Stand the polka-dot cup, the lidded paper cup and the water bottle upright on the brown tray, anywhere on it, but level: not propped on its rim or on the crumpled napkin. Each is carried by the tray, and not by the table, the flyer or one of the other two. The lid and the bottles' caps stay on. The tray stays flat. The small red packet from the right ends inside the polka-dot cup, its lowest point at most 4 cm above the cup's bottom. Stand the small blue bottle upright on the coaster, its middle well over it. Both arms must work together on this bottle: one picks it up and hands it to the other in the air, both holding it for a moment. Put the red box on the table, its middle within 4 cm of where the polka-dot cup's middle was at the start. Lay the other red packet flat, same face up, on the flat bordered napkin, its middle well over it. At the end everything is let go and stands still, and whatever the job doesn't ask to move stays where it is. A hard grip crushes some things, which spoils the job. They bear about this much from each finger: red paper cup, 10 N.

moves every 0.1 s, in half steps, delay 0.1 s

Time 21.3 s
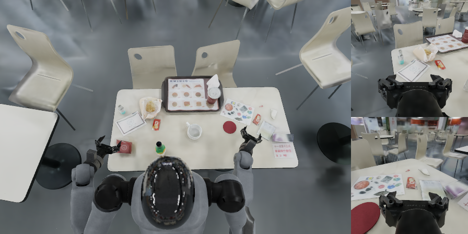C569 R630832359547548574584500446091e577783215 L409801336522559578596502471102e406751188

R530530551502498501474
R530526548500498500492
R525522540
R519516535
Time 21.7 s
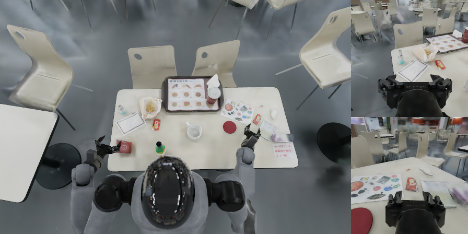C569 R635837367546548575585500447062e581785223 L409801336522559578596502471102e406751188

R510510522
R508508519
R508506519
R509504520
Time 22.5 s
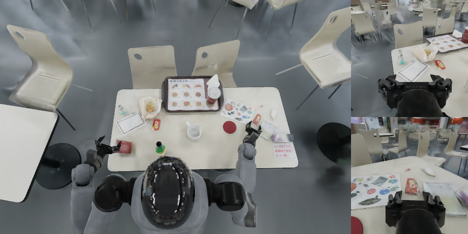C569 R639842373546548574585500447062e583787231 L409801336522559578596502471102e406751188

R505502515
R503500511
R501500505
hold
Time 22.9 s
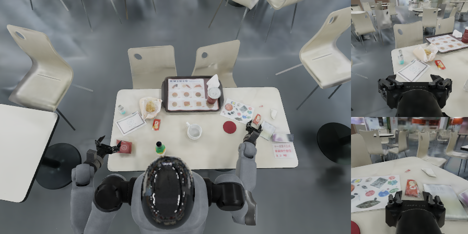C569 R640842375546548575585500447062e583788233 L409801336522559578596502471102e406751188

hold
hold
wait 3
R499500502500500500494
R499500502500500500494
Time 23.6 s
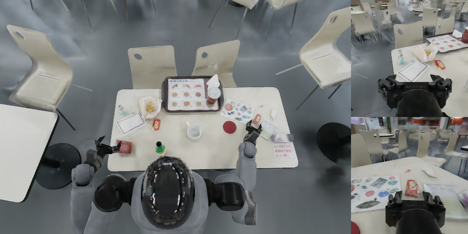C569 R640842375546548575585500447061e584788233 L409801336522559578596502471102e406751188

R500500500500500500488
R501500498500500500488
R501502498500500500488
R501502498500502500488
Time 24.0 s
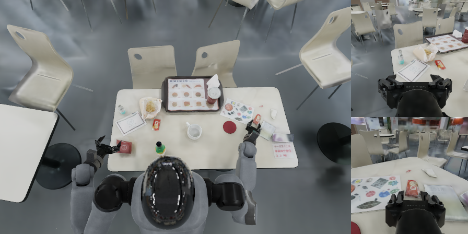C569 R640842376546547575585500448048e583788233 L409801336522559578596502471102e406751188

R501502498500502500488
R498502499500500500488
R498502499500500500494
R498502499500500500494
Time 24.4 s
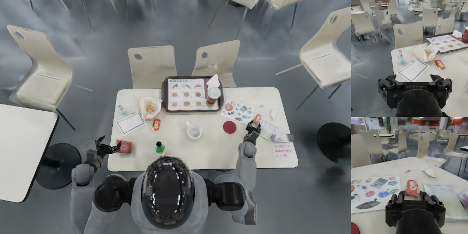C569 R640842376547547575585500447045e583788233 L409801336522559578596502471102e406751188

R498480499500500500494
R498460499500500500504
R488438500
R479428499
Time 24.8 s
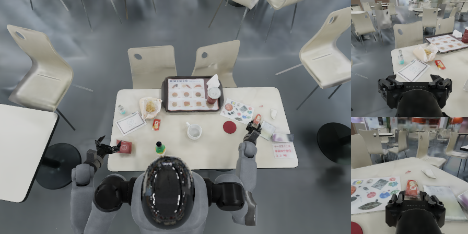C569 R639838375547548574585499447045e583788232 L409801336522559578596502471102e406751188

R483450501
R492478502
R498496499
R500496500
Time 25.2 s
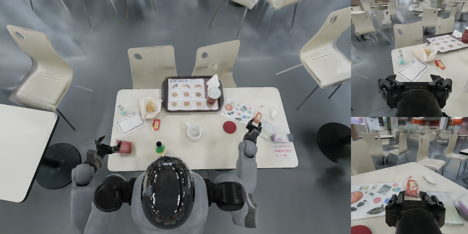C569 R637831375547548575585499447045e583787230 L409801336522559578596502471102e406751188

R501494503
R501494503
R499494502
R500496500
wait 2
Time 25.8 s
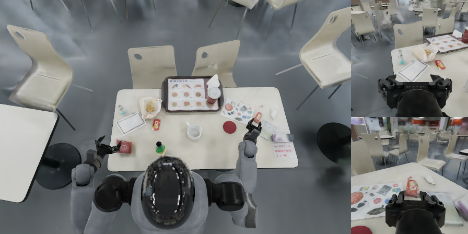C569 R637831375547547575585500447045e583787230 L409801336522559578596502471102e406751188

hold
R480492498499488502500
R460484493497476501500
R449474488497468498500
R438472486494464499500
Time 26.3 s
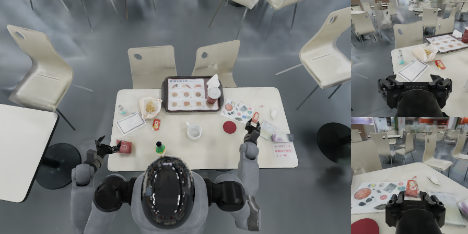C569 R633830374540548578589500454045e586785227 L409801336522559578596502471102e406751188

R437472485492462498500
R437470485494460499500
R437472485492460498500e570432477
R439472485491462495500e573430488
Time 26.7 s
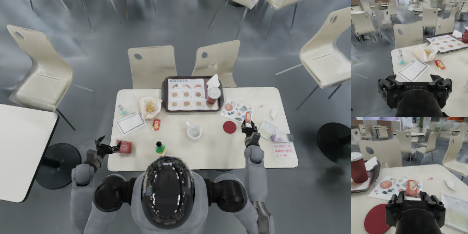C569 R617824371515552584599499483045e597773219 L409801336522559578596502471102e406751188

R437472485491462495500
R435476484490462497500
R437476485489462496500
R438476486488462493500e567428521
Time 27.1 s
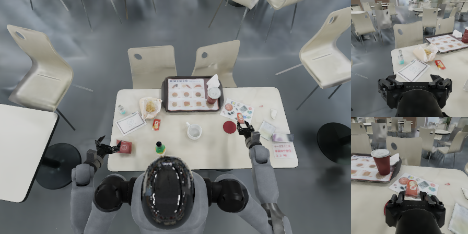C569 R604819369493557582599497511045e610760218 L409801336522559578596502471102e406751188

R438476486489462491500e566424530
R437476485489460491500
R437478485489462491500
R440478487490464489500
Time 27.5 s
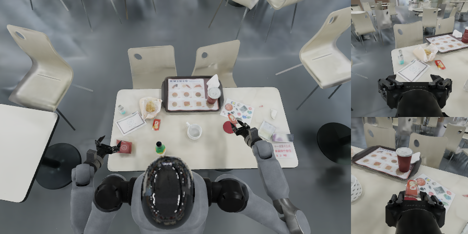C569 R591814366475564572593494537045e622746224 L409801336522559578596502471102e406751188

R440480487488464488500e551424556
R439480485489462487500e551416567
R438482484490462485500
R439486485489464487500
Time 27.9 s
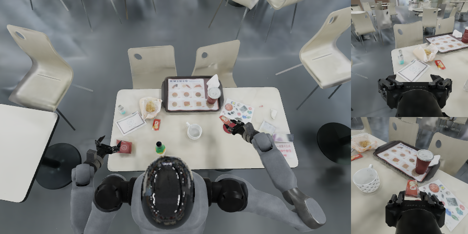C569 R578810363463572559579491560045e631732236 L409801336522559578596502471102e406751188

R440484487490464485500
R443482489492464481500
R441482486492462481500e509336629
R446486484493462480500
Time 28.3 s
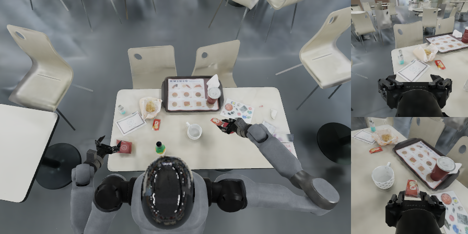C569 R565806361457579544561489578045e636713254 L409801336522559578596502471102e406751188

R444494481494464478500
R444494481494464478500
R443492482496464479500
R444494485496464479500
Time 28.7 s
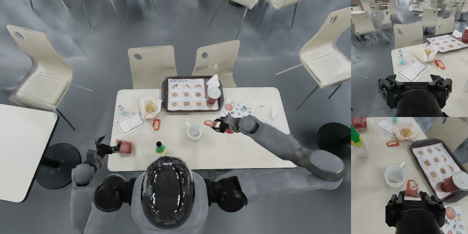C569 R554804358460586531537485591045e632690275 L409801336522559578596502471102e406751188

R442496484497464477500
R445498486499466478500
R464498490501480487500
R473502491502482489500
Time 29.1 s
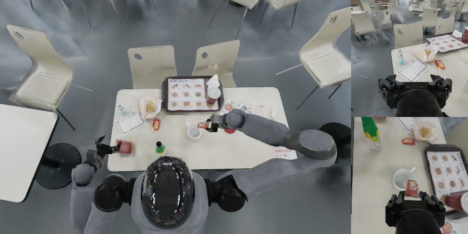C569 R544803355466591522515482597045e623680291 L409801336522559578596502471102e406751188

R470504491501480487500
R468502490501480487500e451464550
R478502494501486491500e460470536
R484504495502490492500
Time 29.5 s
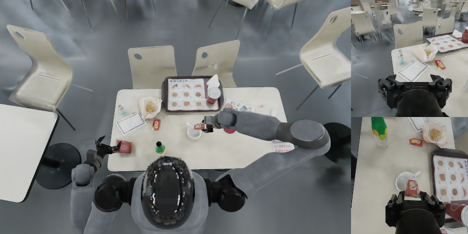C569 R538804353471594518501481598045e616674300 L409801336522559578596502471102e406751188

R487502499502490492500
R485504494501490494500
R489504498501492494500
R490504497501492494500e468478523
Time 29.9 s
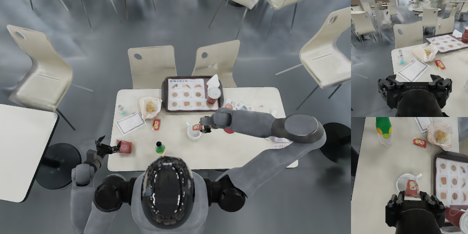C569 R535804353474595518494480598045e611671304 L409801336522559578596502471102e406751188

R489504498501492494500e463474522
R492502498501492494500
R496500500
hold
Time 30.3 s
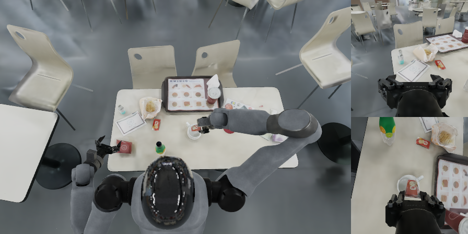C569 R533805352477596517489480597045e606669308 L409801336522559578596502471102e406751188

hold
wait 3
R496526502
R495546504
R496554500
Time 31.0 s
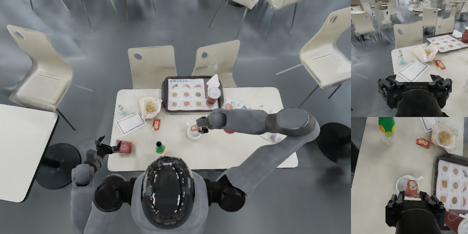C569 R532806353477596518488478597045e605669309 L409801336522559578596502471102e406751188

R497530501
R500524500
R501526503
R500530500e483510520
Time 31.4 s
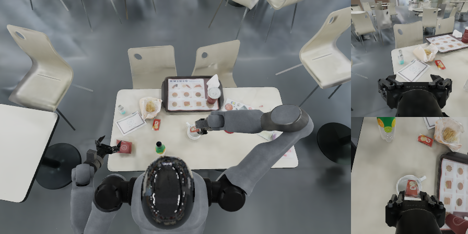C569 R532814353477596518488479597045e603674315 L409801336522559578596502471102e406751188

R500524500e483504518
R503520499
R503516499
R503516499
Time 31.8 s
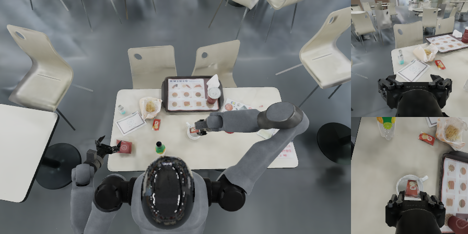C569 R531818353477596518487479597045e601676318 L409801336522559578596502471102e406751188

R503516499
R503516499
R503512499
R503508499
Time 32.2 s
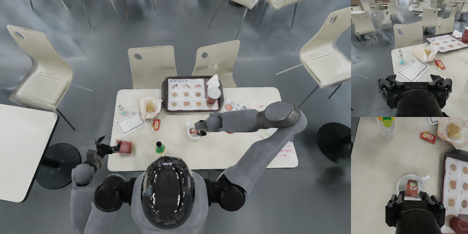C569 R532821353477596518488479597045e601677319 L409801336522559578596502471102e406751188

R502504501
hold
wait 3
R501502498500500500514
R501500498500500500508
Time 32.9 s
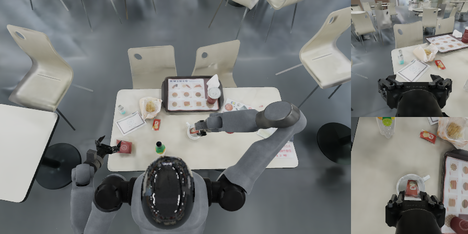C569 R532821353477596518488479597046e601678319 L409801336522559578596502471102e406751188

R500500500500500500505
hold
R498464499
R498430499
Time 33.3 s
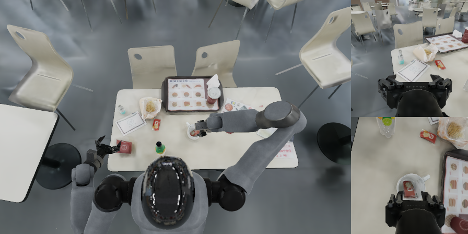C569 R532821353477596517487480597053e601677318 L409801336522559578596502471102e406751188

R509440493498512508500
R516470481495522513500
R519494476491530518500
R508498486492532521500
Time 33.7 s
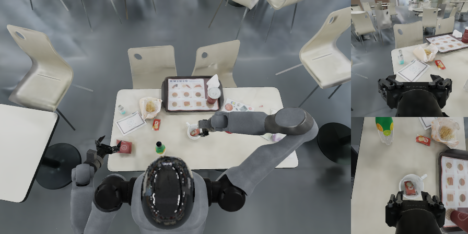C569 R534812350473595517498482598053e608673310 L409801336522559578596502471102e406751188

R508502491494534522500
R508504491494534522500
R508506486495534525500
R507504488497532524500
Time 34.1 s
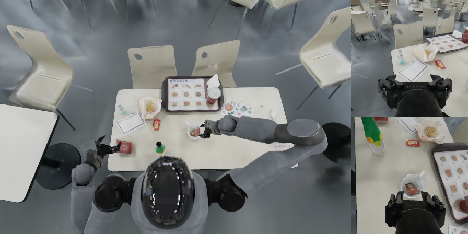C569 R535812349463590521524488596053e618680300 L409801336522559578596502471102e406751188

R506506485497534524500
R505506487499532525500
R504506489500520516500
R505504491502520513500
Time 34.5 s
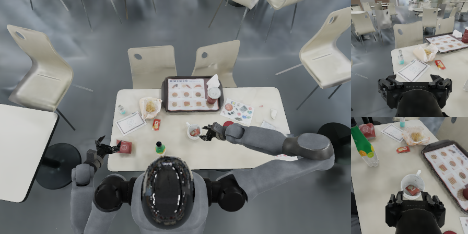C569 R537813347454584529545494589053e627689288 L409801336522559578596502471102e406751188

R504502493504524516500
R503506488501520514500
R504504489502520515500
R504502493506524517500
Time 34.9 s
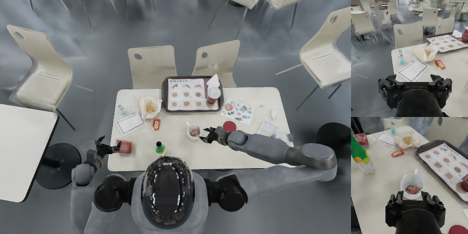C569 R538814346451579537556497582053e631694281 L409801336522559578596502471102e406751188

R504506489500516512500
R498504492
hold
Re502506492
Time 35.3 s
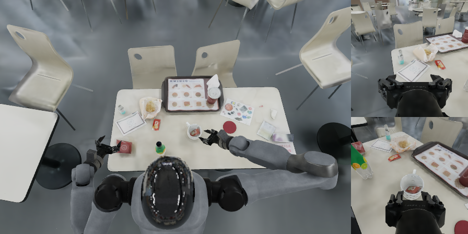C569 R539814345449575543565500576053e634699274 L409801336522559578596502471102e406751188

Re502506492
hold
hold
hold
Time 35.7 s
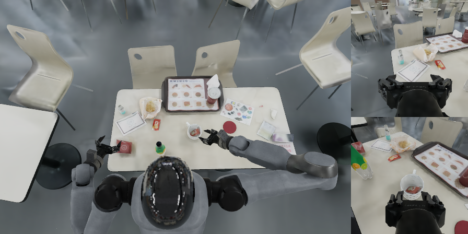C569 R538814345449575543565500576053e634700275 L409801336522559578596502471102e406751188

R488518512500500500540
R475538522501500498540
R468550523501498498539
R468548518500498500520
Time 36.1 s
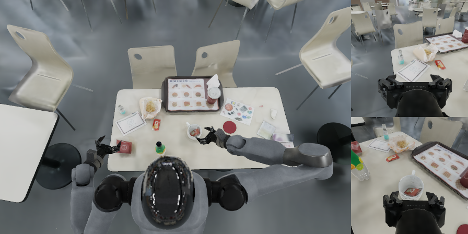C569 R536818349449574544565499576087e631699285 L409801336522559578596502471102e406751188

R475542518498500499509
R479532515
R486518508
R489514507
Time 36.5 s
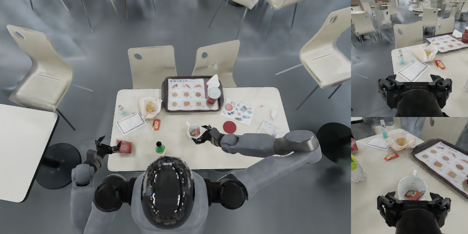C569 R531825352450575544565500576101e626702298 L409801336522559578596502471102e406751188

R488514509
R488514509
R491514507
R494512506
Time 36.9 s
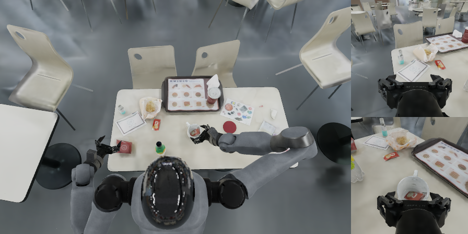C569 R529828353450575544565500576101e624704302 L409801336522559578596502471102e406751188

R494510506
R491508507
R491508507
R493506503
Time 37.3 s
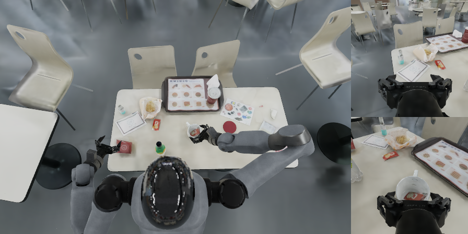C569 R528830355450575544565500576101e622705304 L409801336522559578596502471102e406751188

R497504501
hold
hold
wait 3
R500500500500500500460
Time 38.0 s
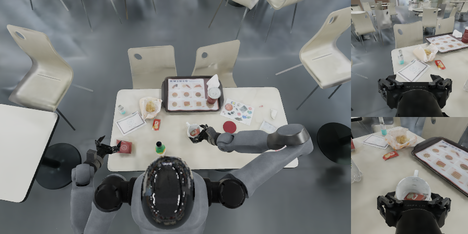C569 R527831355450575544565500576101e622706305 L409801336522559578596502471102e406751188

R500500500500500500460
R500500500500500500460
R500500500500500500460
R500500500500500500460
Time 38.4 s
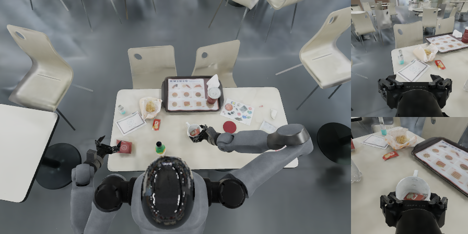C569 R527831355450575544565499576092e622706305 L409801336522559578596502471102e406751188

R500500500500500500460
R500480500
R499458502
R495438516
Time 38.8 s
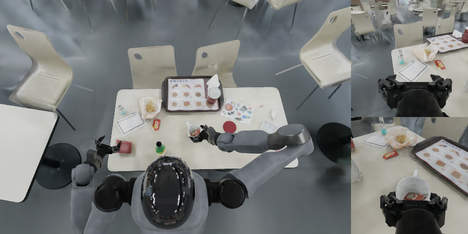C569 R528829354450575543565500576092e622705304 L409801336522559578596502471102e406751188

R495430527
R496454523
R496476514
R497494501
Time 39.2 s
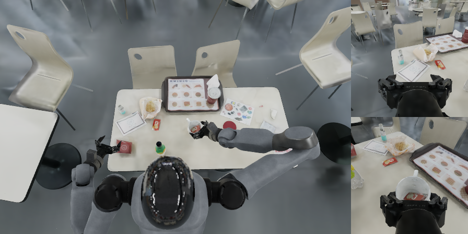C569 R527820358450575543565499576092e624700300 L409801336522559578596502471102e406751188

R497494501
R498494503
R498494503
R499494502
R499496502
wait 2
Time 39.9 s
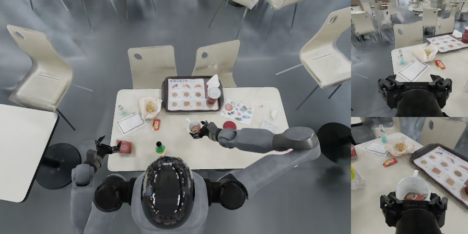C569 R527820358450575544565500576092e624700301 L409801336522559578596502471102e406751188

hold
R499492529500510500490
R499486560500520500490
R498488573503524499490
R499494572500524500490
R496498565500522500490
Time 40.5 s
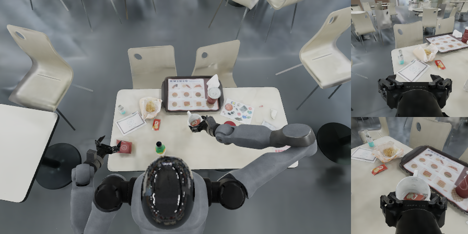C569 R528817369456574551576500565092e622700304 L409801336522559578596502471102e406751188

R497498571501522498490
R497500571500524500490
R498500569500522500490e476520532
R497502571500524500490
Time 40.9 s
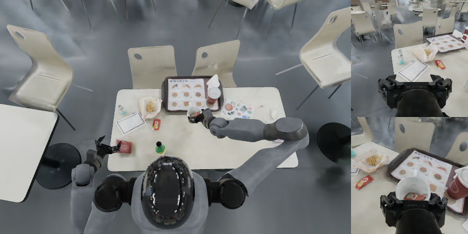C569 R528816383466574557586500551092e616702312 L409801336522559578596502471102e406751188

R497504571500526500490
R494500569501522498490
R497500571501522498490
R498502573500524500490
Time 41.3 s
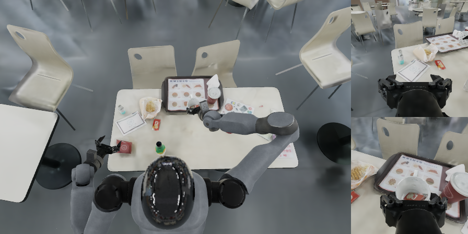C569 R528816397477575562594500535092e610705319 L409801336522559578596502471102e406751188

R497502571500524500490
R498520555501518498490
R498534538503510499490
R502542524500508500490e463510527
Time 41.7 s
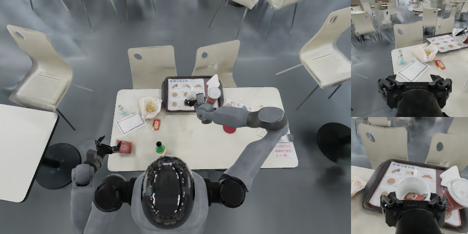C569 R527818409486574566598500521092e603708326 L409801336522559578596502471102e406751188

R501534522498508499490e463502527
R499520518
R501516510
R503522499
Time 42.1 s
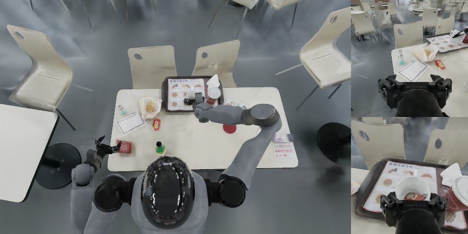C569 R527823413489574566599500517092e598710329 L409801336522559578596502471102e406751188

R499522497e481494512
R500518500e477490514
R501512503
R502510504
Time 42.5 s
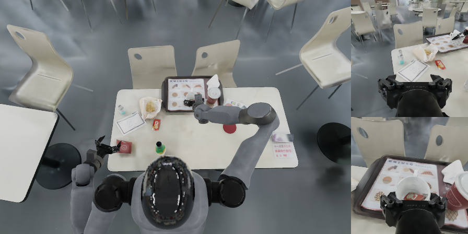C569 R528827412489575565599500517092e595710331 L409801336522559578596502471102e406751188

R499514502
R498514499e482494510
R498508499e483490509
hold
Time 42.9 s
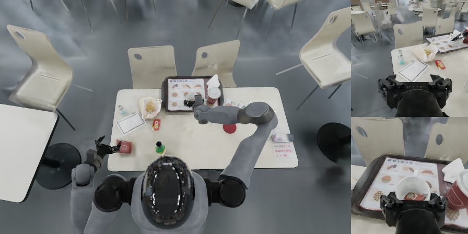C569 R528829412489575565599500517092e593710332 L409801336522559578596502471102e406751188

R501498503
hold
hold
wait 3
R502500501500500500514
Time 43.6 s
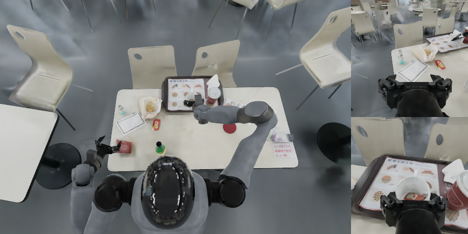C569 R528829413489575566599500517092e593709333 L409801336522559578596502471102e406751188

R502500501500500500511
R500500500500500500510
R499504497
R499504497
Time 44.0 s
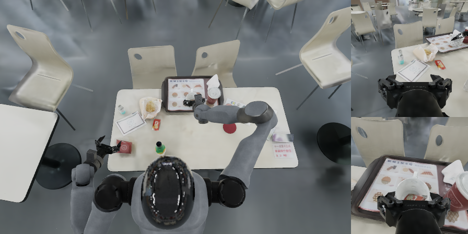C569 R528828413489574566599500517101e593709333 L409801336522559578596502471102e406751188

R499504497
R499504497
R499504497
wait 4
R503478479 L521504492500510500490
R506456459 L541506485501522498490
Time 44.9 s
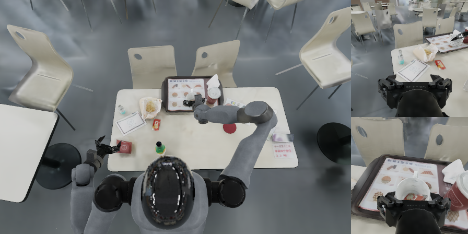C569 R528829412489575566599500517101e593708332 L409801335523558578595502470101e406750188

R508458467 L534508486501518498492
R511460467 L528510484500516500500e469468500
R521454457 L542510481500522500500e461464502
R523444451 L547512479500526500500
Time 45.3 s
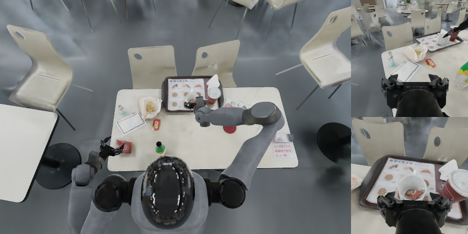C569 R529821405489575565599500517101e598703329 L417801333534557575590502457092e402746187

R514464469 L529510487501516498500
R519470467506492501500 L529510487501516498500
R535466458508486502500 L541512482500522500500
R546462446508484502500 L547512479498524499500
